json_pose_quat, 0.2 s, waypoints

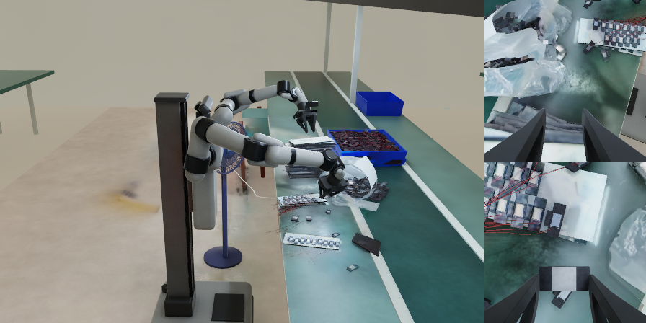R 538 -98 67, -20 42 -88, 91 42 0, 43. L 499 230 248, 23 -61 -76, -94 -35 0, 33. Base. Camera 241 -1807 834, -3 94 -34, 100 3 0
{"right": {"position": [0.538, -0.098, 0.067], "rotation": [0.202, -0.524, -0.817, -0.129], "gripper": 0.043}, "left": {"position": [0.499, 0.230, 0.248], "rotation": [0.198, 0.772, -0.534, 0.283], "gripper": 0.033}, "base": [0.000, 0.000, 0.000]}

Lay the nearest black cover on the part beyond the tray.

{"right": {"position": [0.544, -0.111, 0.060], "rotation": [0.200, -0.549, -0.800, -0.136], "gripper": 0.035}, "left": {"position": [0.498, 0.230, 0.248], "gripper": 0.034}, "base": [0.000, 0.000, -0.001]}
